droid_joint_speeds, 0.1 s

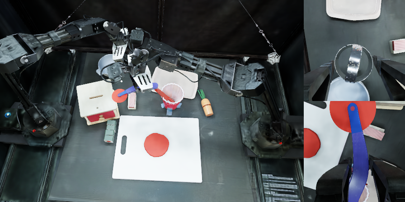R joints -14 35 -46 7 90 -35, 104 76 212, -9 19 -98, 92 39 -1, 24. L joints 47 7 10 -21 55 58, 283 119 153, 1 -42 -91, -100 4 -3, 55. Camera -310 3 958, 43 2 -90, 5 -100 1

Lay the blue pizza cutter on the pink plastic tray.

[-0.30, 0.09, -0.23, 0.10, 0.17, -0.43, 1.00, 0.33, -0.08, 0.26, -0.11, -0.08, 0.31, 0.80]
